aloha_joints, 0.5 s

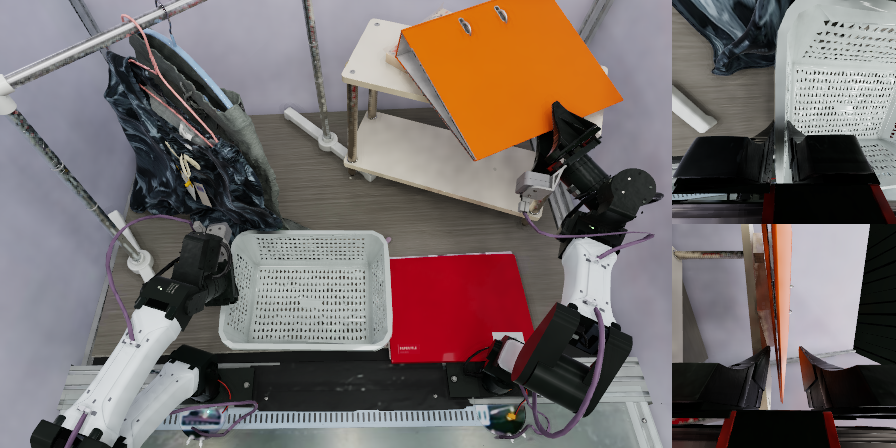R joints -30 70 47 46 -63 -70, 367 -365 386, 81 56 18, -17 -8 98, 45. L joints -18 44 34 -46 -5 -18, 181 249 94, 55 -10 -83, -1 -99 11, 16. Camera -175 4 961, 51 2 -86, -2 -100 -3
[-0.308, 0.767, 0.594, -0.808, -0.084, -0.312, 0.18, -0.525, 1.220, 0.826, 0.798, -1.103, -1.225, 0.52]

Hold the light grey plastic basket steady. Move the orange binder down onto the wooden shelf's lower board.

[-0.308, 0.767, 0.594, -0.808, -0.084, -0.312, 0.00, -0.475, 1.312, 0.883, 0.845, -1.125, -1.225, 0.47]
